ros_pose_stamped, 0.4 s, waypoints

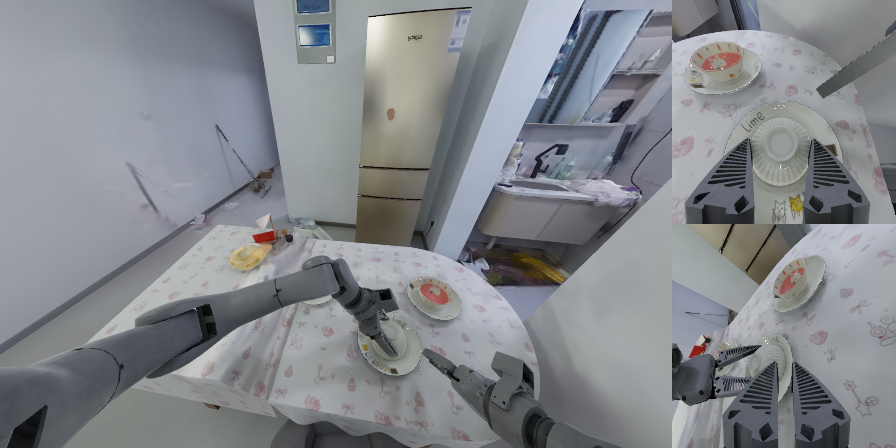R 288 -245 85, 71 26 -66, -37 -66 -65, 24. L 369 -153 46, -1 -54 -84, -100 1 1, 102. Base. Camera 48 24 696, 84 -1 -55, -1 -100 0
right_pose: {position: {x: 0.2885, y: -0.2449, z: 0.0851}, orientation: {x: -0.855, y: 0.312, z: -0.317, w: 0.266}}
right_gripper: {position: 0.0245}
left_pose: {position: {x: 0.3694, y: -0.1527, z: 0.0456}, orientation: {x: 0.675, y: -0.682, z: 0.195, w: 0.201}}
left_gripper: {position: 0.1019}
base: {forward: 0.0000, left: 0.0000, turn_left: 0.000}

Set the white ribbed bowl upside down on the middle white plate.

right_pose: {position: {x: 0.2883, y: -0.2449, z: 0.0855}, orientation: {x: -0.855, y: 0.312, z: -0.317, w: 0.266}}
right_gripper: {position: 0.0261}
left_pose: {position: {x: 0.3706, y: -0.1541, z: 0.0460}, orientation: {x: 0.673, y: -0.685, z: 0.198, w: 0.198}}
left_gripper: {position: 0.1197}
base: {forward: 0.0000, left: 0.0000, turn_left: 0.001}
